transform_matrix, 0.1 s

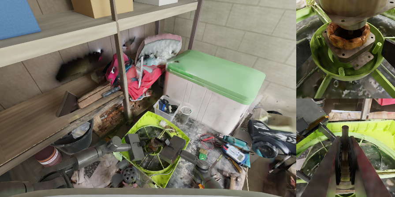R 569 -58 180, 61 75 -26, 78 -63 2, 7. L 572 -9 101, 38 -72 -58, -92 -34 -19, 94. Base. Camera 58 2 1023, 74 0 -67, 0 -100 1
right matrix: 0.150 0.777 0.612 0.569 0.217 -0.629 0.746 -0.058 0.965 0.021 -0.263 0.180; gripper: 0.007
left matrix: 0.061 -0.922 0.383 0.572 -0.603 -0.340 -0.721 -0.009 0.795 -0.187 -0.577 0.101; gripper: 0.094
base: 0.000 0.000 0.000

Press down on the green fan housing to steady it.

right matrix: 0.149 0.777 0.612 0.569 0.218 -0.630 0.746 -0.058 0.964 0.023 -0.264 0.180; gripper: 0.000
left matrix: 0.063 -0.920 0.388 0.573 -0.608 -0.343 -0.716 -0.003 0.792 -0.191 -0.580 0.097
